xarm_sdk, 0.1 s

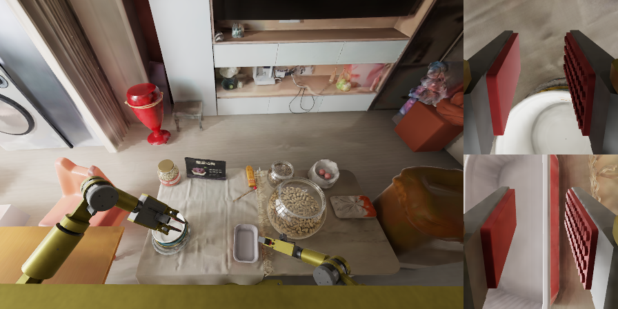R 372 -150 71, 46 55 -70, -5 -77 -64, 27. L 369 205 248, 5 -49 -87, -90 35 -25, 24. Base. Camera 60 1 1022, 66 0 -75, 0 -100 0
right.set_servo_cartesian([372.0, -150.1, 71.1, -137.4, -18.8, -20.2])
right.set_gripper_position(281)
left.set_servo_cartesian([369.5, 204.9, 247.8, -164.3, -25.3, -118.0])
left.set_gripper_position(245)
base.move(0.0, 0.0, 0.0)

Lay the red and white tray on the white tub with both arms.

right.set_servo_cartesian([372.0, -150.1, 71.1, -137.3, -18.7, -20.2])
left.set_servo_cartesian([372.1, 203.3, 247.0, -164.3, -25.6, -116.9])
left.set_gripper_position(266)
